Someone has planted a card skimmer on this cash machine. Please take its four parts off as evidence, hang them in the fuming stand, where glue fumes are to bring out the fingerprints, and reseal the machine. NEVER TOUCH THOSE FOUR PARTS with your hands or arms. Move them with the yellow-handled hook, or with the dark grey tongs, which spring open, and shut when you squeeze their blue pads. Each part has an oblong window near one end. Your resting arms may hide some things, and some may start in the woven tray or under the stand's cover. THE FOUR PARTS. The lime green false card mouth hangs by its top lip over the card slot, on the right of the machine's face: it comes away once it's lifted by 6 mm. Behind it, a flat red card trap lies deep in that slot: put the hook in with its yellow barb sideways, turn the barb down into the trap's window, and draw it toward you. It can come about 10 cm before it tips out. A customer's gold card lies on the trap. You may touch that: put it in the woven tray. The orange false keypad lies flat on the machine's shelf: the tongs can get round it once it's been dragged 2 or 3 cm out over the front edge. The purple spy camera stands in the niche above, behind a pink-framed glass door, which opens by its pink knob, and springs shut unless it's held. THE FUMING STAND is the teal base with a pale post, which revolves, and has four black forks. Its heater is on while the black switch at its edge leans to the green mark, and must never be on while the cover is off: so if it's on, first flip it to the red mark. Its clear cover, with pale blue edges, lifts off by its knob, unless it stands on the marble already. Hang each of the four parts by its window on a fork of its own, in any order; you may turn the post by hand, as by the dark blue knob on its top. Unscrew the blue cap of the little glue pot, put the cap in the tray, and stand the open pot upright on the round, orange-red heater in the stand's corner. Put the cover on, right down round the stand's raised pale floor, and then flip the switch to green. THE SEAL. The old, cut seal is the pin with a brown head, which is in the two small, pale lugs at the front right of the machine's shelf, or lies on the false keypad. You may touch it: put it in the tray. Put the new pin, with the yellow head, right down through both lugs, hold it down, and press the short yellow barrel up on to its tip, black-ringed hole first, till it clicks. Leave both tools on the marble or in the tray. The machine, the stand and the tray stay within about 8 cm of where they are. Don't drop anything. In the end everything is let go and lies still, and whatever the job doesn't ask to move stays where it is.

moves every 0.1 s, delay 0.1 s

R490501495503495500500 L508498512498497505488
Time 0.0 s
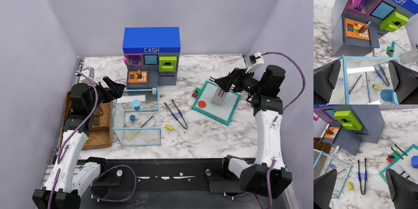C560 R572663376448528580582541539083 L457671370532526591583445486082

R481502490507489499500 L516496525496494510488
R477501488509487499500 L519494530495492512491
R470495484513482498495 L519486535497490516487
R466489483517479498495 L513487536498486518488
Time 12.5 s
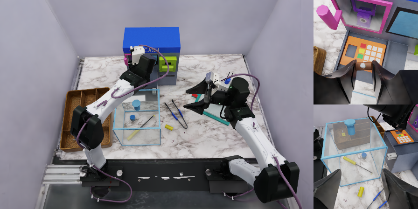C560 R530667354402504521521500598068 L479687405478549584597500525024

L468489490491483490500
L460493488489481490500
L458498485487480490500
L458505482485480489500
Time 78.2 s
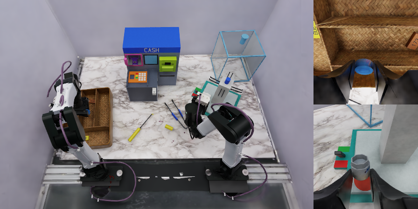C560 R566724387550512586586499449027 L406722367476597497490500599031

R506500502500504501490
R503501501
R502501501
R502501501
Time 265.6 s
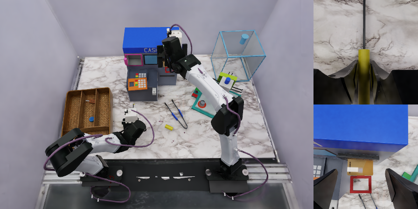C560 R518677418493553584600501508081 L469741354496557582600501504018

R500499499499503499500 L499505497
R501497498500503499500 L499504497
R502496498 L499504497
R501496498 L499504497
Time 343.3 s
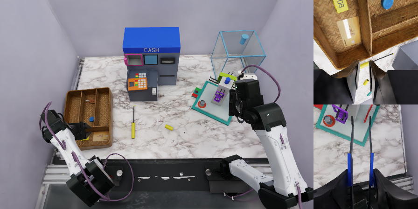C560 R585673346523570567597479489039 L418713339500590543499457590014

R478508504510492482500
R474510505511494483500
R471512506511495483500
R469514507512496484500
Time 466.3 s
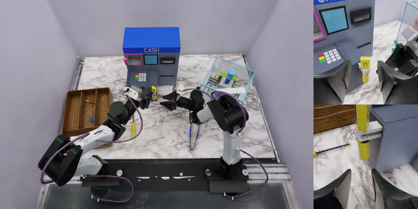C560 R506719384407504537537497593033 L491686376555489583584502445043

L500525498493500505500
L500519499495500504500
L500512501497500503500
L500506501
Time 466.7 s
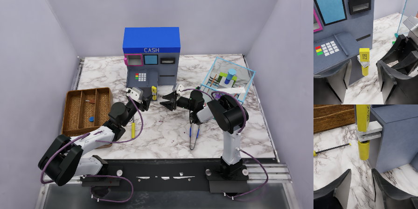C560 R506719384407504537537496593033 L491691375555496583583502445043

L500502501
hold
L500497501
L500497501
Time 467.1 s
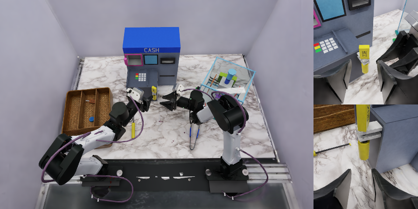C560 R506719384407504537537496593033 L491693375555498583583502445043

L499497501
L500498501
L500498501
L500497501
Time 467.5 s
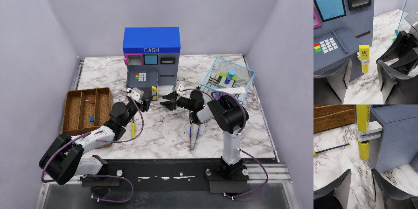C560 R506719384407504537537496593033 L491693375555498583583502445043

L500497501
L499497501
L500497501
L500497500
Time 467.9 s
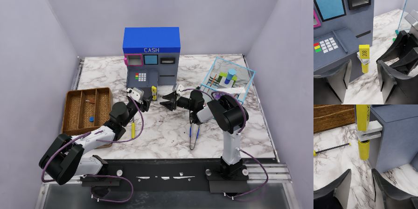C560 R506719384407505537537496593033 L491693375555498583583502445043

L500497500
L499497501
L500497500
L500497500
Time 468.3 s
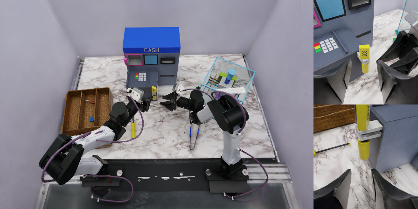C560 R506719384407505537537497593033 L491693375555498583583503445043

L500497500
L500497500
L500497500
L500498500
L500498500
L500498500
done
